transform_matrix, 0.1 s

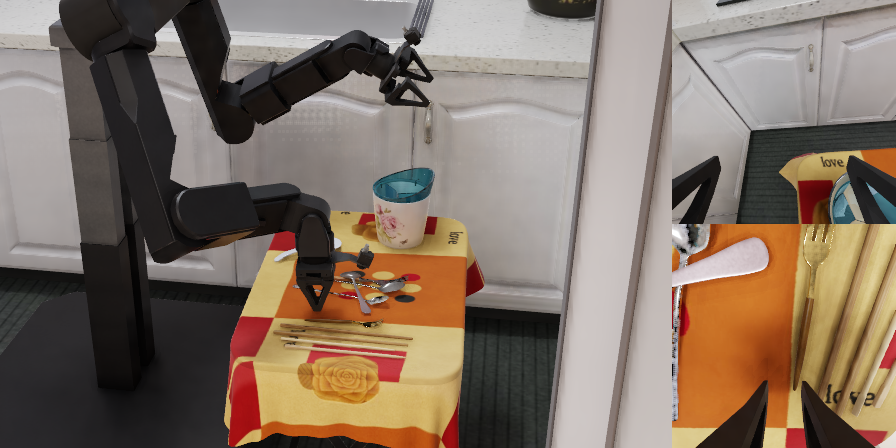R 456 -165 38, 5 -7 -100, 10 -99 7, 25. L 608 277 305, 86 10 -51, 2 -98 -18, 99. Base. Camera 756 -1801 1052, -14 88 -46, 99 16 0
right matrix: 0.994 0.101 0.045 0.456 0.104 -0.992 -0.068 -0.165 0.038 0.073 -0.997 0.038; gripper: 0.025
left matrix: 0.517 0.015 0.856 0.608 -0.144 -0.984 0.105 0.277 0.844 -0.177 -0.507 0.305; gripper: 0.099
base: 0.000 0.000 0.000

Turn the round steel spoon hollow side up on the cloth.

right matrix: 0.926 0.368 0.086 0.462 0.371 -0.928 -0.024 -0.159 0.071 0.054 -0.996 0.058; gripper: 0.018
left matrix: 0.515 0.015 0.857 0.608 -0.145 -0.984 0.104 0.277 0.845 -0.178 -0.505 0.305
